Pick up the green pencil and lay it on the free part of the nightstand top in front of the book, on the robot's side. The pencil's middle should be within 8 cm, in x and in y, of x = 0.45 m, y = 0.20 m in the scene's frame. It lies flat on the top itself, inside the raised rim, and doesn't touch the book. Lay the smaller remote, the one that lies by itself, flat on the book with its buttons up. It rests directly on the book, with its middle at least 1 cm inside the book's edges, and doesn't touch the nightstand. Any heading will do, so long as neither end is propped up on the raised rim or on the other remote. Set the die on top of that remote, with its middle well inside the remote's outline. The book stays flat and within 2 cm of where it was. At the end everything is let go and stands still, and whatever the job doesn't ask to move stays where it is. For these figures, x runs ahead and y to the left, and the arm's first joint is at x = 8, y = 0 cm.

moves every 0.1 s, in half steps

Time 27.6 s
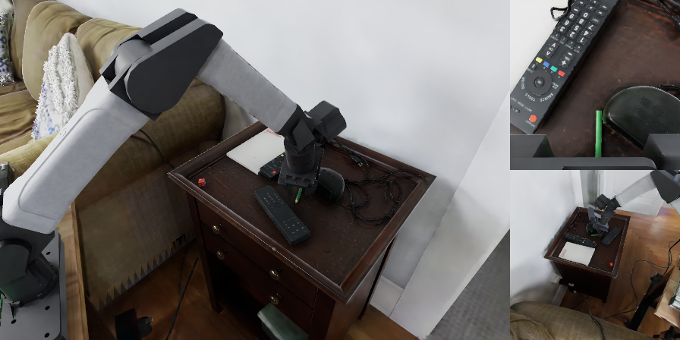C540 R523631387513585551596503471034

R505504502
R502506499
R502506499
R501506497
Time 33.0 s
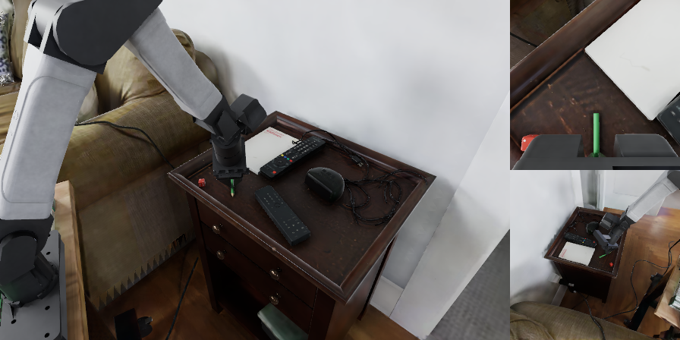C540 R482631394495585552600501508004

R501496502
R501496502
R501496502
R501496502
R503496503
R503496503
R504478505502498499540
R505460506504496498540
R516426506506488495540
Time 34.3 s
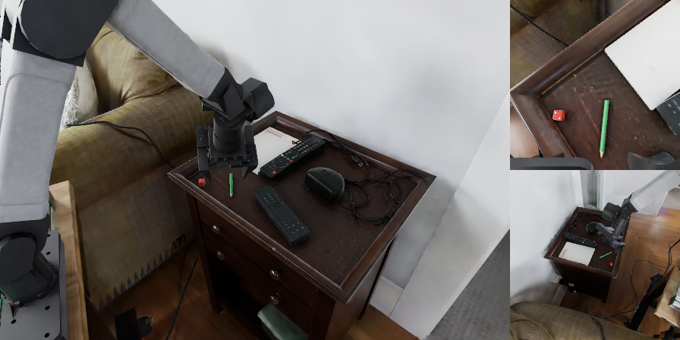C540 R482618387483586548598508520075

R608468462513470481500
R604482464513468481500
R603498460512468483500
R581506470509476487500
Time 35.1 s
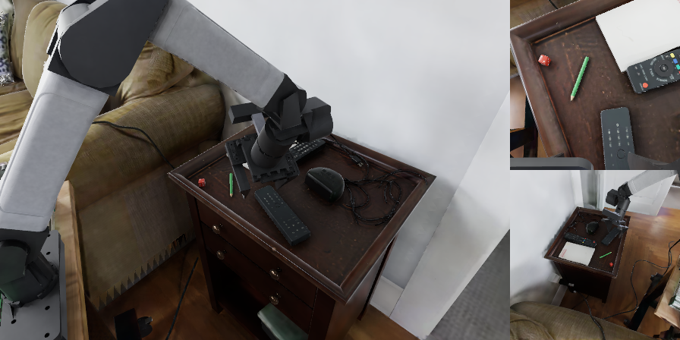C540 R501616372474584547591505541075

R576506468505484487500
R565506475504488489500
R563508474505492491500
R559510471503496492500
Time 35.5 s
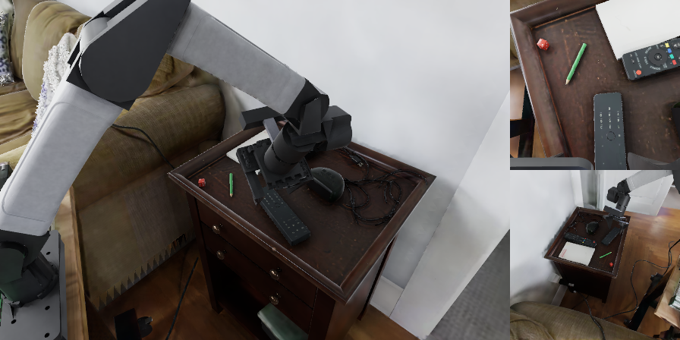C540 R507616368472584546589504546075

R554510473503496492500
R549508478503496492500
R546508481501496493500
R546508481501498493500
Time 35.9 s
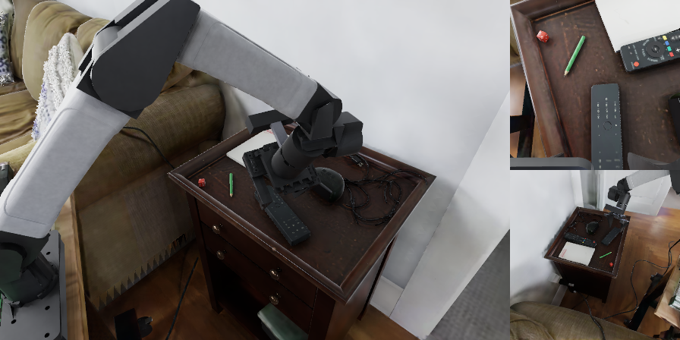C540 R509616366471584546588505547075

R546510479501500493500
R545510478502500495500
R541510479
R537510485501500493500
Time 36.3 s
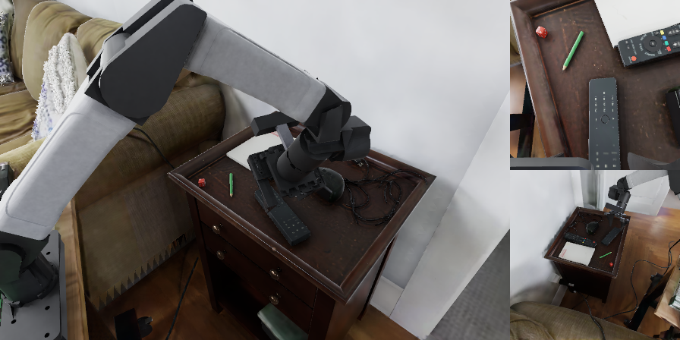C540 R511616364471584546588505547075

R533510490501500493500
R531508490501500493500
R532508492501500493500
R531508490501500493500
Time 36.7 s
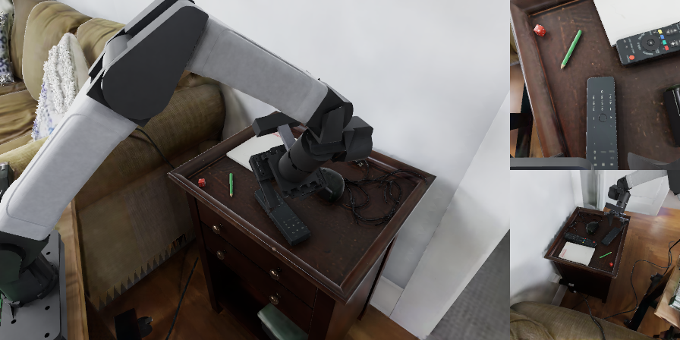C540 R513616364471584546588504547075

R525508491
R516506493
R511504495
R506502499
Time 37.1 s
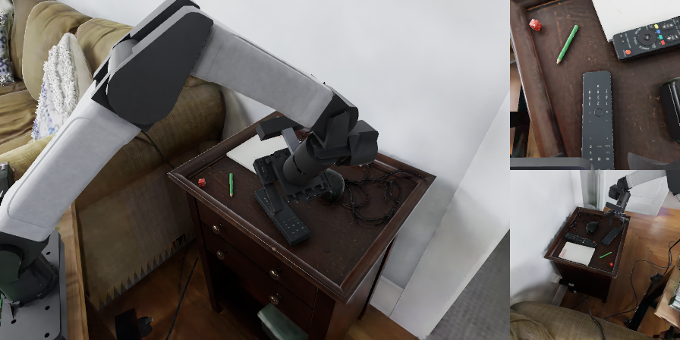C540 R514617363472584547588503547075

hold
hold
hold
hold
R481518515499498503500
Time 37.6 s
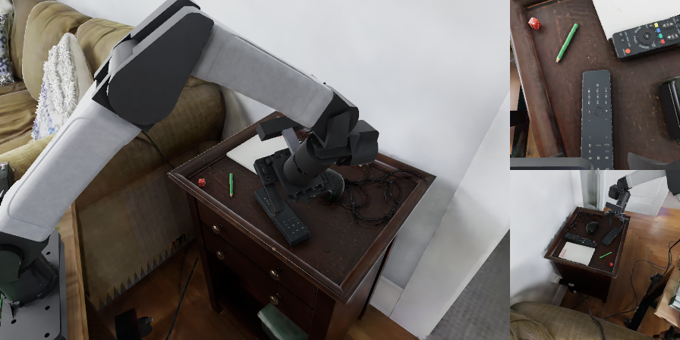C540 R515617363473584546588502547075

R465532529498498505500
R450540531496498511500
R436550533494498516500
R445550534495498513500
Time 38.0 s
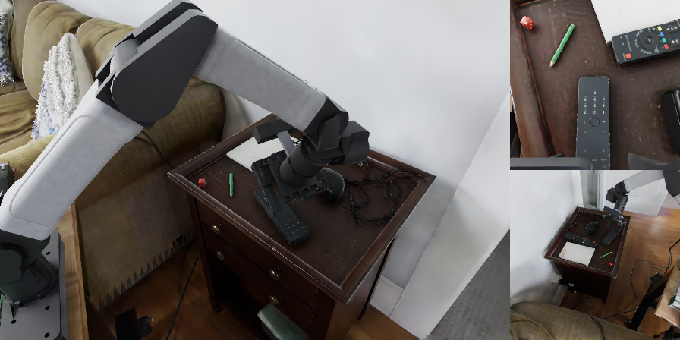C540 R514622367473585546587501549075

R453542523496500511500
R458538514496502511500
R460534509496502511500
R462534508496502511500
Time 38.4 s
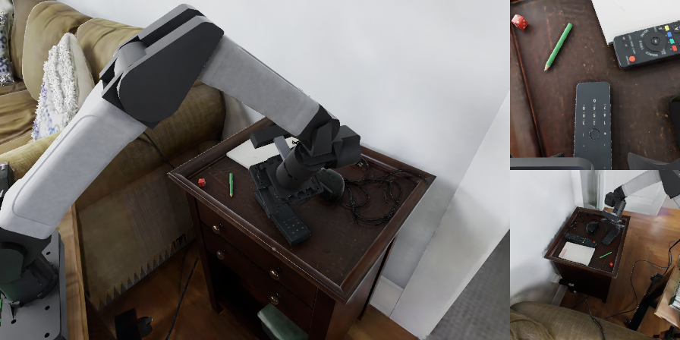C540 R512626370474585546588501548075

R468528508496500511500
R475522507497502508500
R484516507500502504500
R493510508
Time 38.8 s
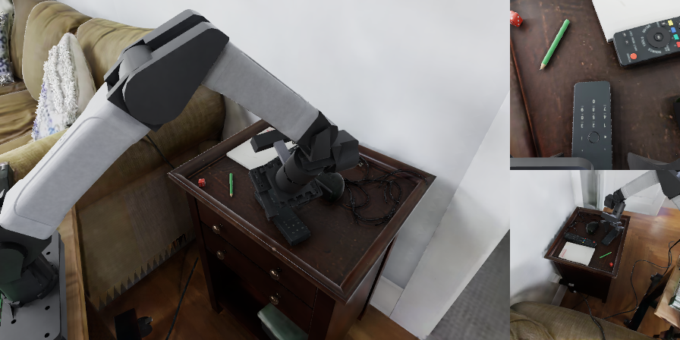C540 R512629370474585546588501548075

R489510505500502504500
R487508506
R488504508
R489502509
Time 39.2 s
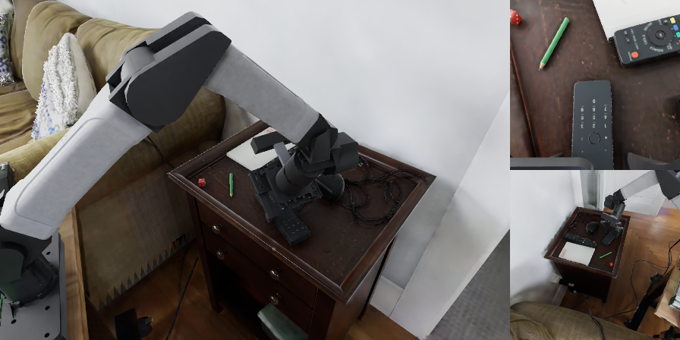C540 R512630370474585546588501548075

R488502508
R488502508
R489502505
R489502505
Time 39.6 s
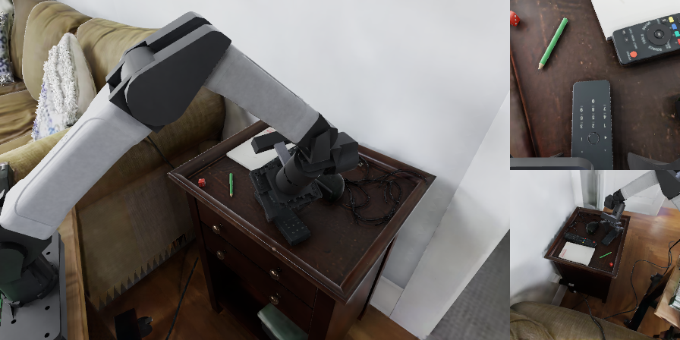C540 R512630370474585546588502547075

R489502505
R489502505
R491502504
R492502501
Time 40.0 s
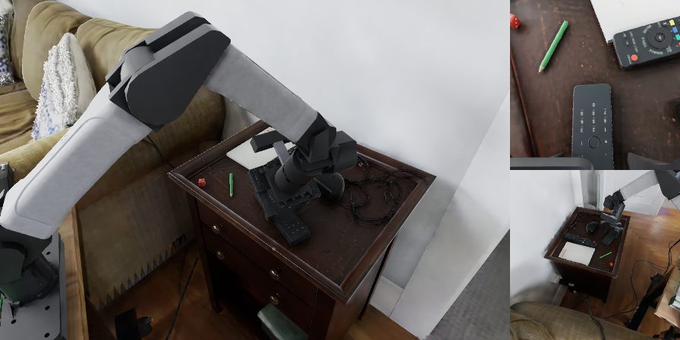C540 R511630371473585546588502547075

R495502498
R497500497
hold
hold
hold
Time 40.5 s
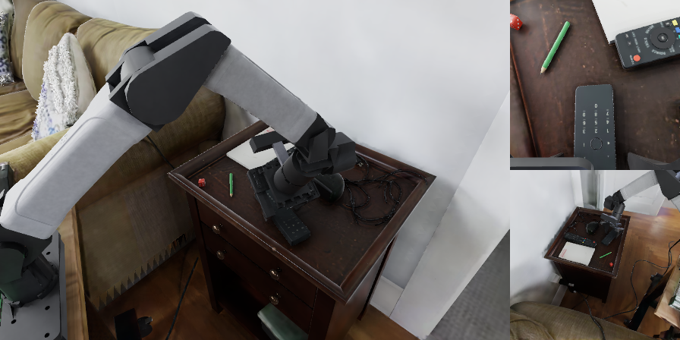C540 R511630371473584546588503547075

R502498499500500500460
R500498500500500500460
R500498500500500500460
R502498499499500498460
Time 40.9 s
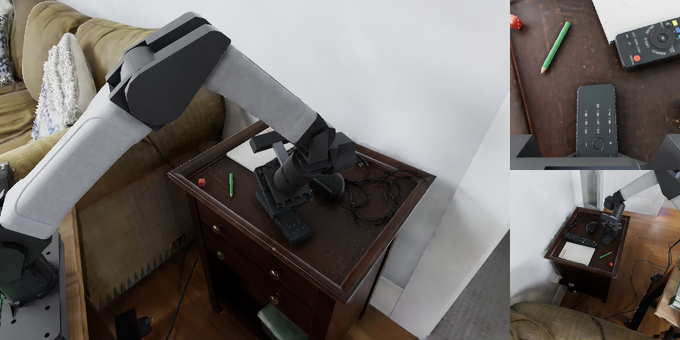C540 R511630371473584546588503547044

R502498499499500498460
R500498500499500498460
R502460499500502500490
R503422501500504500490
R512398517502520495490
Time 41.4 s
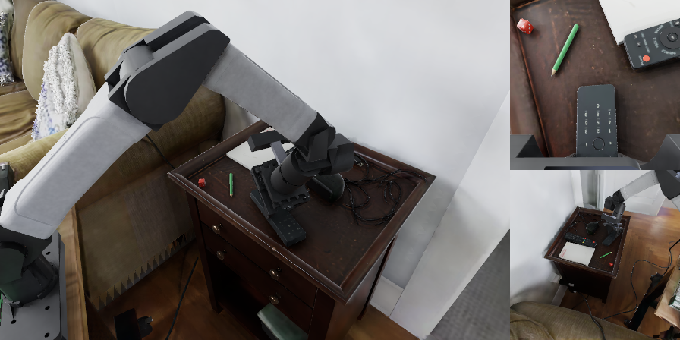C540 R508628369469584545589508545044

R537378543509534481490
R536386565512544477490
R515410572510548484490
R487448568507548497490
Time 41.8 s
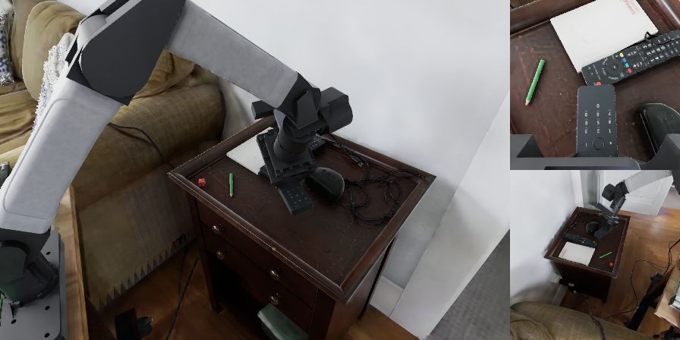C540 R514614380490583555596492529044

R473470556502548505490
R466476551501552508490
R471470553501554506490
R468464556502558505490
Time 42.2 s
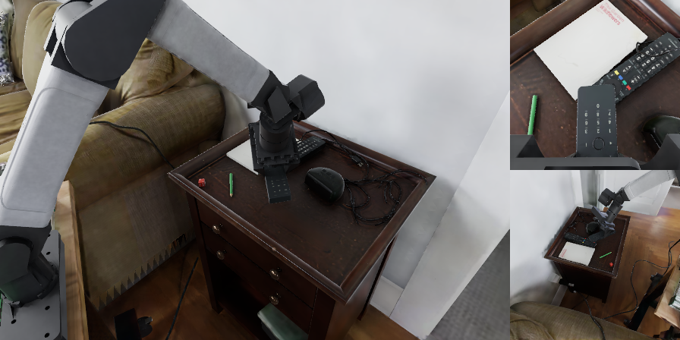C540 R507616390500582557600496507044

R469462558502560505490
R466466555501560506490
R467470554501560506490
R469472553500562504490
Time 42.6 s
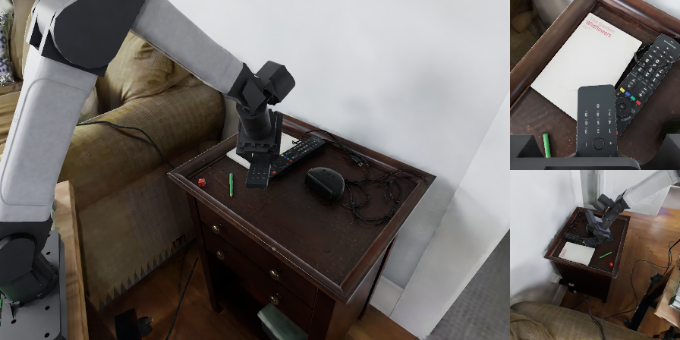C540 R499616400510583554598500482044

R469470553500562504490
R469472547497562503490
R468476545495562502490
R483474556499562498490
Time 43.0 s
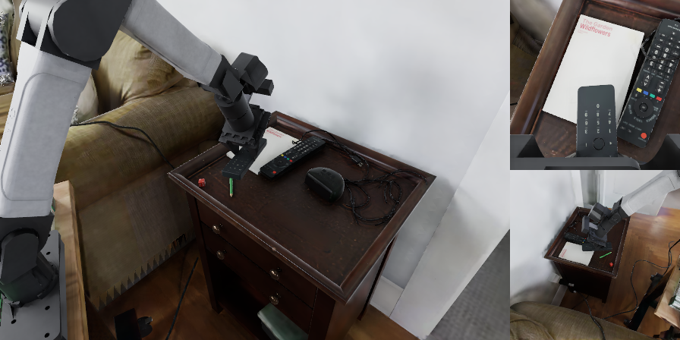C540 R490617407519587546590502457044

R500472568502560495490
R526476582505556491490
R538488584504552494490
R554502576502536495490
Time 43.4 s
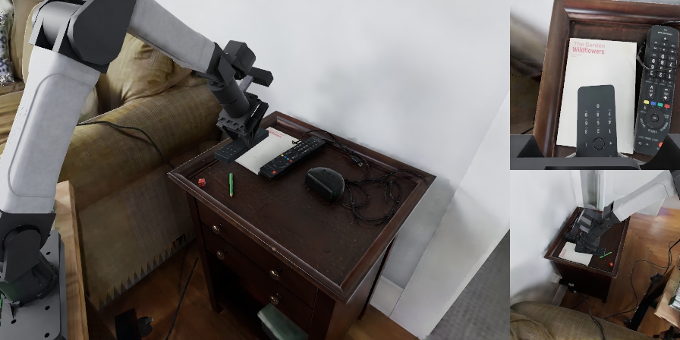C540 R490616420530587540578501438044

R564506574504522494490
R570504572504510494490
R554496550504506494490
R545504541506504493490
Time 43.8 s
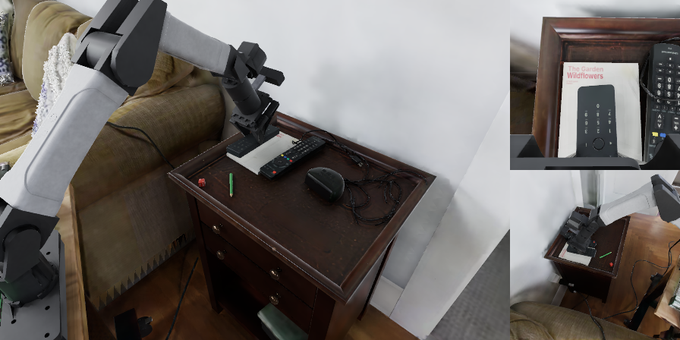C540 R496620429532587538575501434044

R539510533504504494490
R540518530502504495490
R533514520
R532508518504504494490
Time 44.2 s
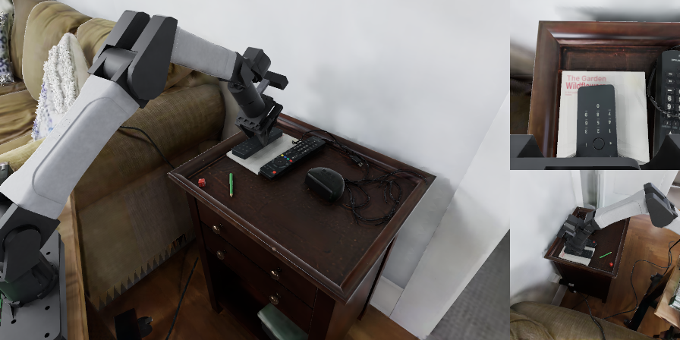C540 R499624433532587538575501434044

R535500519506504493490
R536496521509504491490
R535492519507504492490
R528496509504504494490
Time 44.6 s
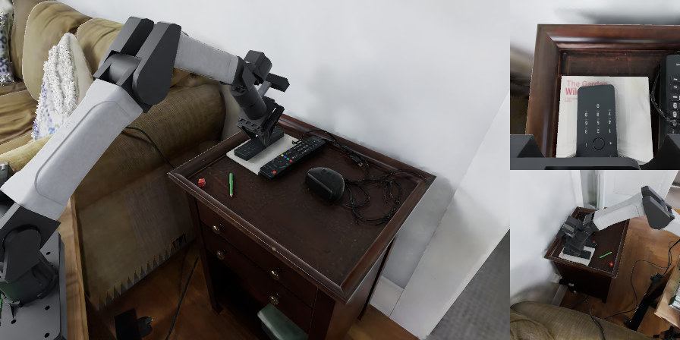C540 R500626435533586540575501434044

R524500505502504495490
R522504501
R522508499498504496490
R522506499
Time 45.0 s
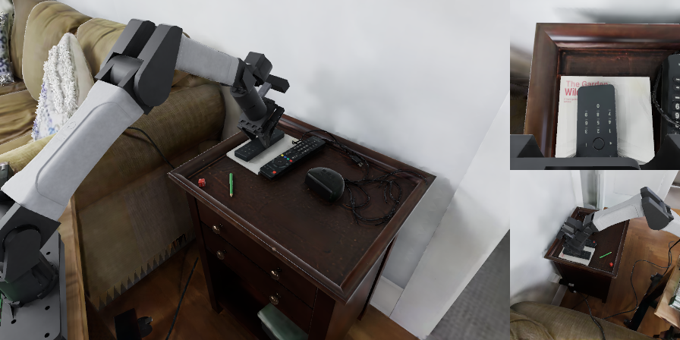C540 R500627435533586539575501434044

R522504499
R521502497
R521502497
R521502497
R520502495
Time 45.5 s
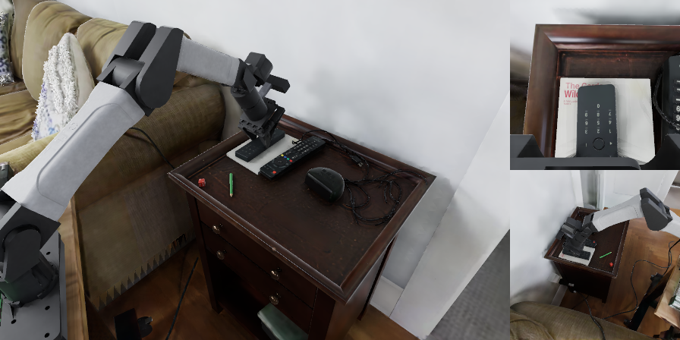C540 R501628436533586539575501434044

R517500494
R515500495
R515500493
R513500494
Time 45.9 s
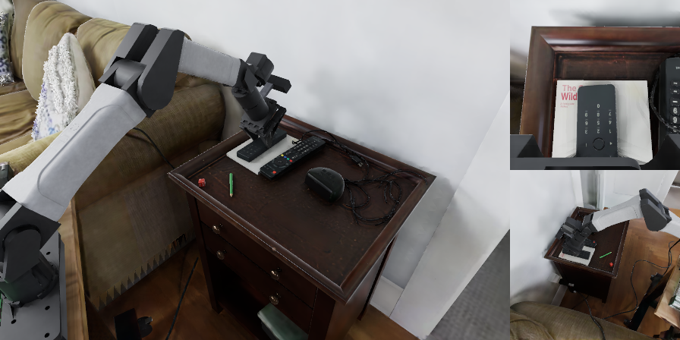C540 R502628435534586539575500433044

R506500495
R504500498
hold
hold
hold
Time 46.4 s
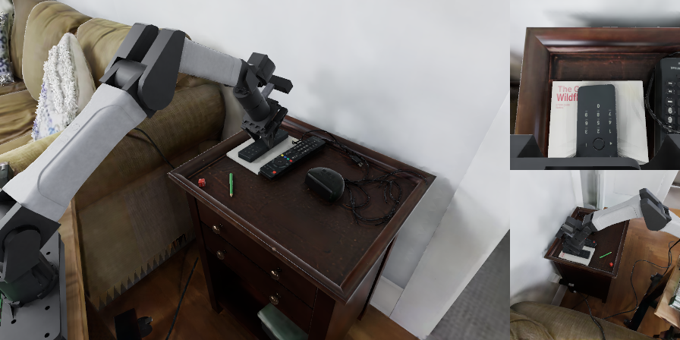C540 R503628435535586538574500433044

R500490500502500499521
R501478502502500499521
R498454501502498499520
R495426504
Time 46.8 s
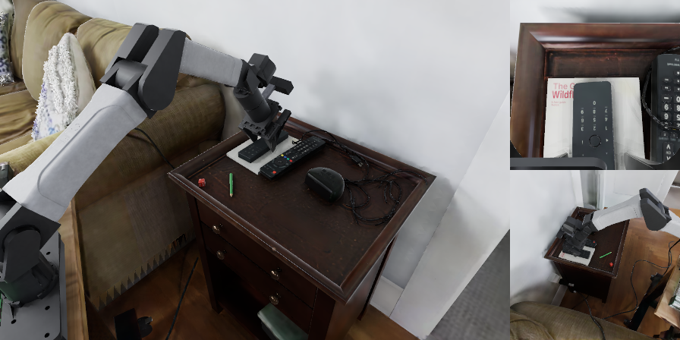C540 R503628433534587535574498432064

R488394508511492495500
R486362513521486488500
R469370499523484487500
R453398484520482491500
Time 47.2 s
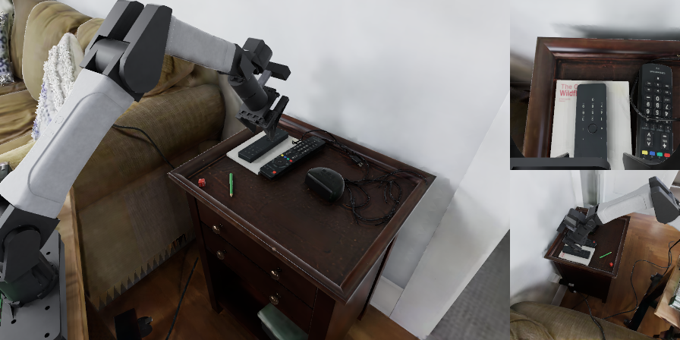C540 R502616431538583541576498435063

R433446462511482500500
R417484448501480506500
R424494458499482507500
R426486463501482506500
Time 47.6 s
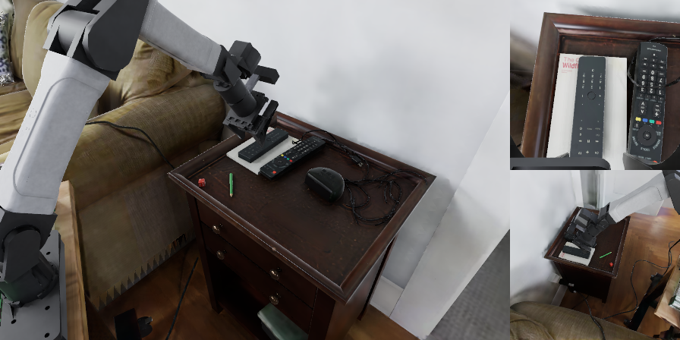C540 R494617421535584540578497438063

R425472466504480505500
R431462474508482503500
R427464474508480503500
R418472469506480504500
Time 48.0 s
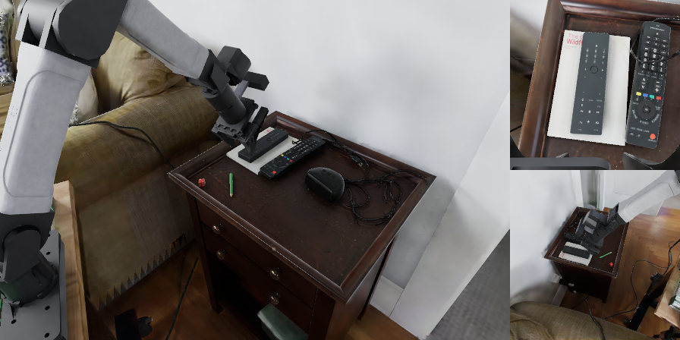C540 R488617412533585540581496441063

R424476473504480505500
R421478472504480505500
R421478466506480504500
R428478471506482504500
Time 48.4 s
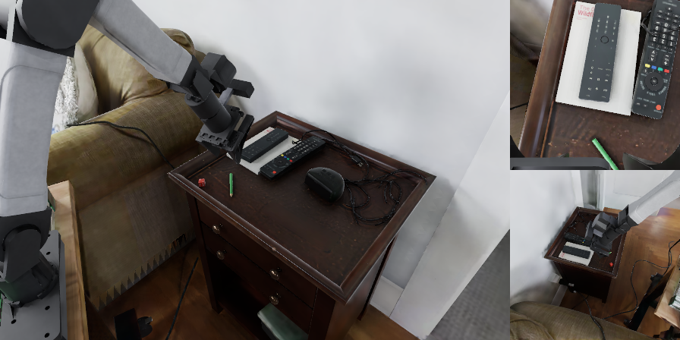C540 R479617404529587539584496446063

R425478470507480506500
R423480467507480506500
R427482469505482506500
R434486475504484505500
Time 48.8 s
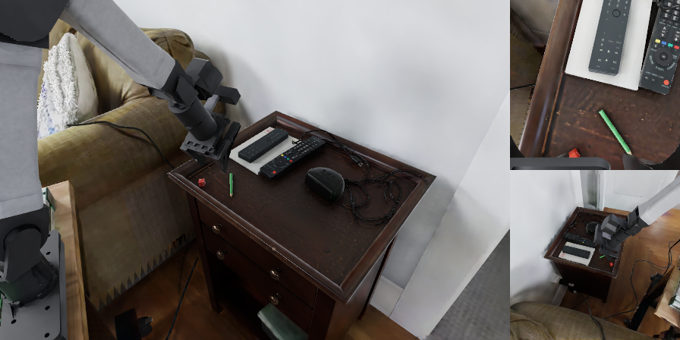C540 R472618397526588539587497450063

R441488481504486505500
R442490478503488507500
R448488482503490507500
R452488486503490507500
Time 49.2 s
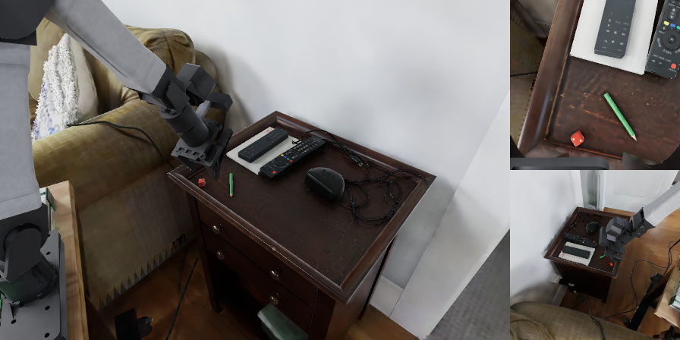C540 R468619392524590537587497452063

R455486492504490505500
R455488492504490505500
R454488490505490506500
R458488490505492506500
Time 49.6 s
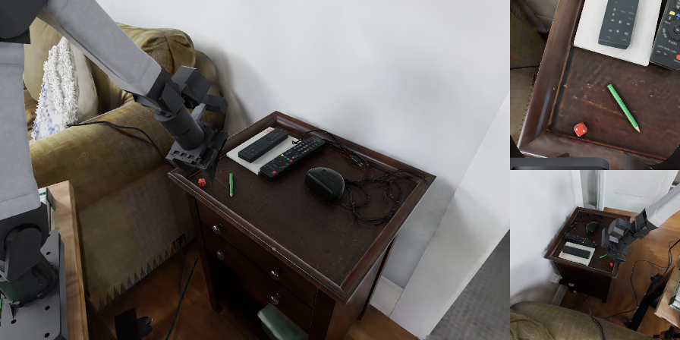C540 R465620389523591536588497453063

R459488492505492506500
R462486498504492505500
R465486500504492505500
R466484502506492504500
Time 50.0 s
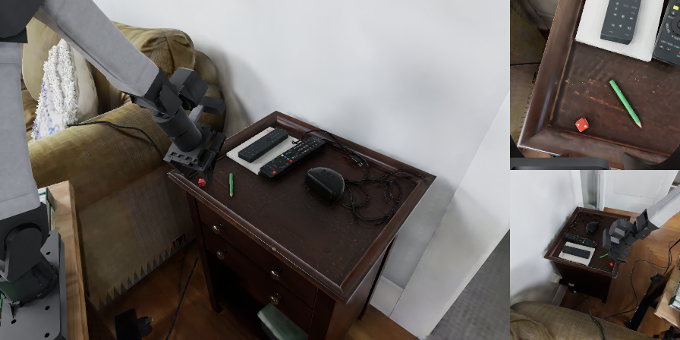C540 R464620388522591536588497453063

R470484501506492504500
R470484501506492504500
R470486501506492504500
R476488504504494505500
